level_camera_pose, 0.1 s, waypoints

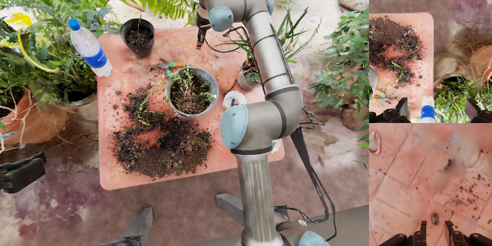R 134 724 606, 0 100 0, -14 0 -99, 30. L -290 360 15, -8 89 44, -99 -2 -14, 87. Camera 773, 8 96 25, 100 -8 0
R533681402500600500486500401030 L428590254492589544401498486087

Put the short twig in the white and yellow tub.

R533681401500600500486500401030
